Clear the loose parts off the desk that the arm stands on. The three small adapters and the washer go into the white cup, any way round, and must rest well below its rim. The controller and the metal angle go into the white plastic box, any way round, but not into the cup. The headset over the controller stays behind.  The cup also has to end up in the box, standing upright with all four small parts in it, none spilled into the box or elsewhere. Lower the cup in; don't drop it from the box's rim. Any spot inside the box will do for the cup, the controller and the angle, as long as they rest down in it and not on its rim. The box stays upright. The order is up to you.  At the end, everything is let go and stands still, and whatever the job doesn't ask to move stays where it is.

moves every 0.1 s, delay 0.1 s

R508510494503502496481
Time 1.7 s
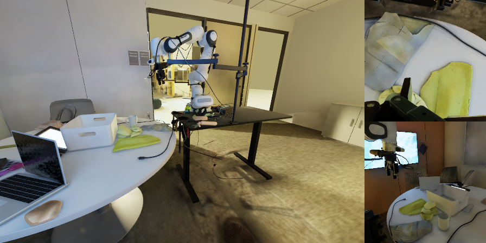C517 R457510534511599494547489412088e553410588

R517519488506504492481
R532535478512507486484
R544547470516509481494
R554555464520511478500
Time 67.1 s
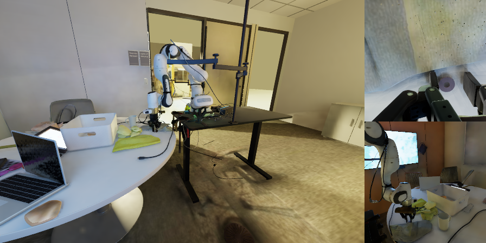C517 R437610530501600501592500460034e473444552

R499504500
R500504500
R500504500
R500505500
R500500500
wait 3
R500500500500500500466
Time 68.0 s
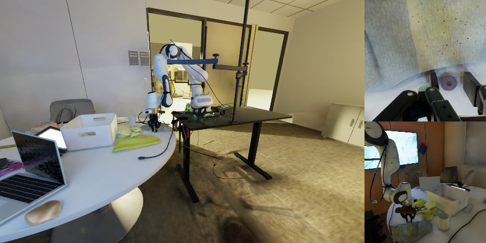C517 R436610530500600501592500460034e473444552

R500500500500500500466
R501500500500500500468
R504501500500500499479
R504501499500500499483
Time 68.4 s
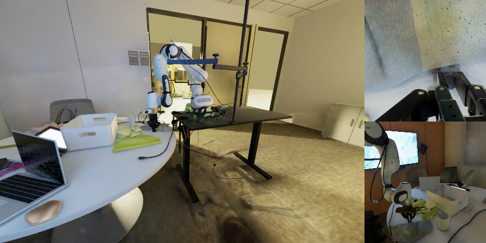C517 R435610530500600501592501460017e473444552

R504501499500500499483
R504501499500500499483
R504501499
R504501499
R504501499
R504501499
R504501499
R504501499
R504501499
R504501499
R504501499
R504501499
R504501499
R504501499
R502491501
R499481502501501500490
R486468510504502500490
R473455517507503501490
R454446528510505502490
R441441535511507504490
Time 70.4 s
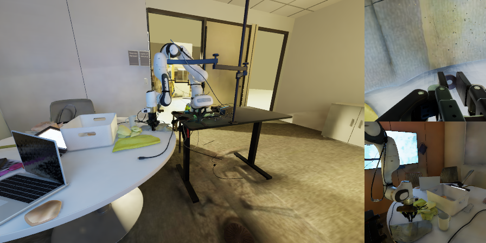C517 R430605533500600505591502459017e475441554

R436441538510509503490
R437444538508510501490
R438446537504512499490
R439448537501513498490
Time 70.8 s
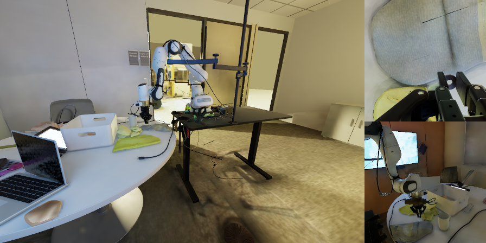C517 R411591545499599514587508451017e477435559

R438452538497514498490
R439455536494514498490
R443463530491513499490
R446470526490511499490
